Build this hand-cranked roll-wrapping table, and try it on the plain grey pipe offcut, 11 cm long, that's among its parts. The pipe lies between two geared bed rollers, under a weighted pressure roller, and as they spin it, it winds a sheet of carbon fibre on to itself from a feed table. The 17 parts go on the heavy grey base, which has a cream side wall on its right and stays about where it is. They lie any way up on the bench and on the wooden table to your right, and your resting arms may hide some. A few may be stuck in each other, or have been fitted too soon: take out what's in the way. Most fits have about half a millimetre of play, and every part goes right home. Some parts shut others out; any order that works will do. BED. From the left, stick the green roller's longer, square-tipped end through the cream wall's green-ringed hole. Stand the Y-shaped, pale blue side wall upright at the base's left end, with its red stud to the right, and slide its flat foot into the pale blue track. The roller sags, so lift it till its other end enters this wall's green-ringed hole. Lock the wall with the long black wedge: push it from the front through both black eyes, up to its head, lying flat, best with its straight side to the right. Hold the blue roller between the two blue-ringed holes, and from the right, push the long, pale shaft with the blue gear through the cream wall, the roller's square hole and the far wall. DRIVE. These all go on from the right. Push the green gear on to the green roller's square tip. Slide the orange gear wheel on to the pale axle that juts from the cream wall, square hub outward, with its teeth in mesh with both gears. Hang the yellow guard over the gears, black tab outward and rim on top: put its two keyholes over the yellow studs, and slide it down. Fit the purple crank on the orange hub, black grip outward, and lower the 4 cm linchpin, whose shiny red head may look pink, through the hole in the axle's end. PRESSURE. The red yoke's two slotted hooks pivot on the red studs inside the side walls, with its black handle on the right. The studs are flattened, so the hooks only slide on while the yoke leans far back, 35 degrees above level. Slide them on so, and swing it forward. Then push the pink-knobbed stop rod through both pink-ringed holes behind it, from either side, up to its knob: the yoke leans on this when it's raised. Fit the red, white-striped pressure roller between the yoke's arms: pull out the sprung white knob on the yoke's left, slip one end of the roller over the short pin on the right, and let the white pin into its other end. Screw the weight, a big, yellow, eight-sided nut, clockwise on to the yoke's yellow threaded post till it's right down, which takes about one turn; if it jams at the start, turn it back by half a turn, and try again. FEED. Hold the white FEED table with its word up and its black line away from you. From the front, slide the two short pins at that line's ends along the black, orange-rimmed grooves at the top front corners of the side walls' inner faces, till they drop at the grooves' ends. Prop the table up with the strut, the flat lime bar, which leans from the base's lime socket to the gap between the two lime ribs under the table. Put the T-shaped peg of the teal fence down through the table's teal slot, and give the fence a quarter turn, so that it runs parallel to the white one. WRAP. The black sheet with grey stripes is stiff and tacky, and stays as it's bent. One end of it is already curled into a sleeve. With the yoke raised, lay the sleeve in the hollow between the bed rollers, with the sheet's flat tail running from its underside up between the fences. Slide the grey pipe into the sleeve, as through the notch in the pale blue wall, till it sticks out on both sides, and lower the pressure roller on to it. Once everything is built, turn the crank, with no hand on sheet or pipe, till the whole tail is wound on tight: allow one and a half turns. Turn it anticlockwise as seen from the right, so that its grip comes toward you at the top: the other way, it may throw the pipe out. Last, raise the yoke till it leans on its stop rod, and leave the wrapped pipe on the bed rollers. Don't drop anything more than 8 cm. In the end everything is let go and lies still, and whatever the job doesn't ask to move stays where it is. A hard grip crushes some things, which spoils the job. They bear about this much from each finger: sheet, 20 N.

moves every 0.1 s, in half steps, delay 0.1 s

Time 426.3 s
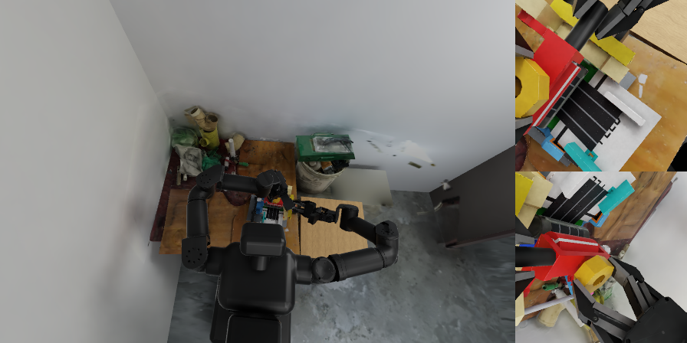C562 R554804360415531543514435575030e634731288 L532796366500600501411501455061e448730353

R549480477501496497500
R543480489507488486500
R520478500512478479500
R506474508513474476500
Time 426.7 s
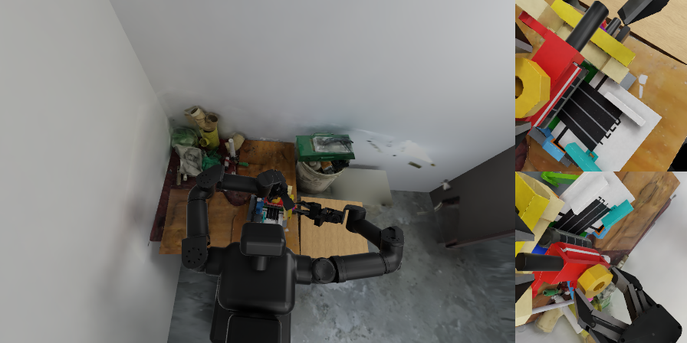C562 R560800356414538534500432573031e635729284 L532796366501600501411501455063e448729353

R505478511513474476500
R502476510514472478533 L499472498
R500478509513472476533 L497442499
R500484509508484485522 L501450502
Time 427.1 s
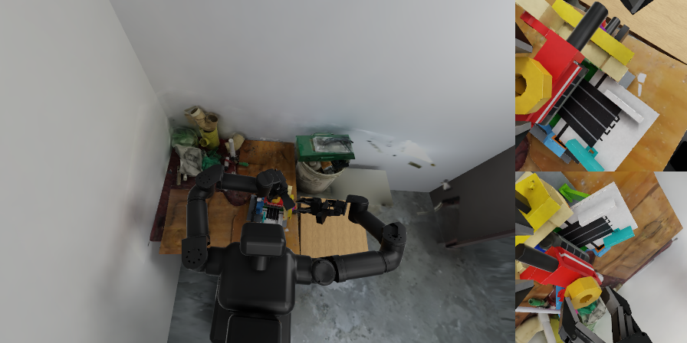C562 R561797357416551520473429565058e635726287 L531791365500600500411500454063e445729353

R500484509509484487506 L486474504502498481500
R502486504510476480500 L468486502503494468500
R500478509513472476500 L455496503500490462500
R501476511512472474500 L458504500500492462500
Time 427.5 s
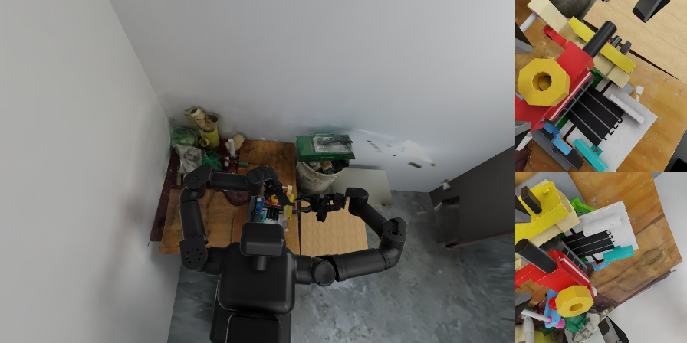C562 R561795357421561511454430555064e634723291 L527786367520598503415519451063e432730350

R501478511513472476500 L457510498500492462500
R500478509513470476500 L459508497502494462500
R502480508512472474500 L457512498501494464500
R500478509513472476500 L456514501501492464500
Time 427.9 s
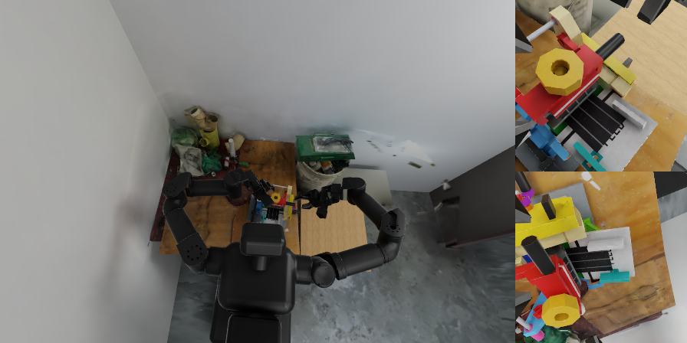C562 R562792358433574501432437537064e631719297 L518787368546589507426543448063e411737340

R499478507513472476500 L456518501500492462500
R500480509513472476500 L455520499500492462500
R493480510513470476500 L453524500500490462500
R487482510512470474500e470460540 L454526501500490462500
